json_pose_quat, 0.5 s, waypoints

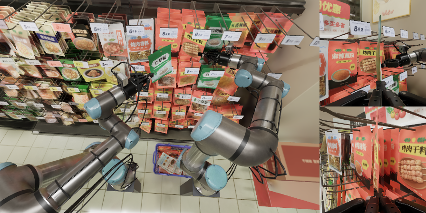R 624 -174 1339, 49 84 -22, 86 -51 -2, 1. L 387 98 1391, 72 -69 -9, -69 -72 0, 1. Camera -129 43 1941, 53 1 -85, 5 -100 2
{"right": {"position": [0.624, -0.174, 1.339], "rotation": [0.318, -0.681, -0.382, -0.538], "gripper": 0.001}, "left": {"position": [0.387, 0.098, 1.391], "rotation": [0.254, 0.684, -0.274, 0.627], "gripper": 0.001}}

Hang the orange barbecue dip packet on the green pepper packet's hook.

{"right": {"position": [0.530, -0.158, 1.367], "rotation": [0.536, -0.715, -0.279, -0.351], "gripper": 0.000}, "left": {"gripper": 0.000}}
